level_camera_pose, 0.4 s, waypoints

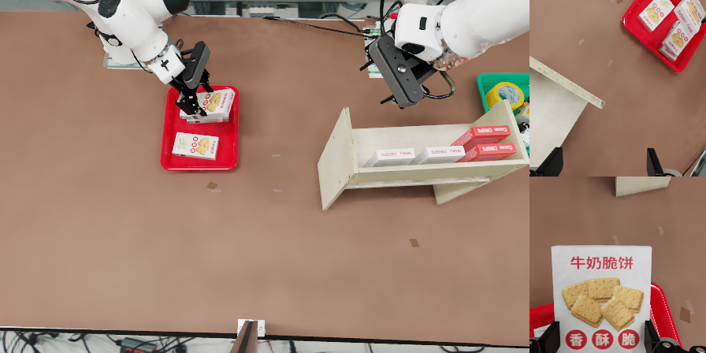R -162 814 500, 45 88 -14, -23 -4 -97, 75. L 238 583 407, -27 94 22, -54 -34 77, 80. Camera 1045, 0 95 32, 100 -1 0
R460703375545588486477496403075 L560646352473594522446466577080

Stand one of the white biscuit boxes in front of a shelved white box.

R464689381563572470460498409075 L517644362450581529433442547080
